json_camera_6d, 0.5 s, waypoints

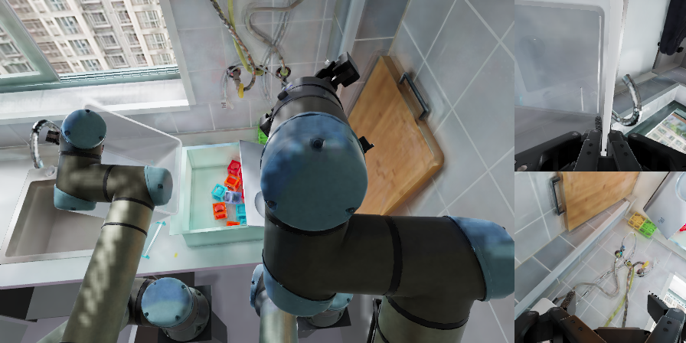R 76 -133 493, 12 -45 89, -76 53 37, 88. L -499 -70 851, -56 4 83, -81 -23 -54, 4. Camera 1266, -2 -54 -84
{"right": {"position": [0.076, -0.133, 0.493], "rotation": [0.639, 0.716, 0.281, -0.761, 0.533, 0.371], "gripper": 0.088}, "left": {"position": [-0.499, -0.070, 0.851], "rotation": [-0.172, 0.972, -0.160, -0.808, -0.232, -0.541], "gripper": 0.004}}

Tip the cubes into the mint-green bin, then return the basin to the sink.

{"right": {"position": [0.076, -0.134, 0.494], "rotation": [0.639, 0.716, 0.281, -0.760, 0.533, 0.372], "gripper": 0.088}, "left": {"position": [-0.599, 0.011, 0.938], "rotation": [0.019, 0.995, -0.095, -0.977, -0.002, -0.214], "gripper": 0.000}}
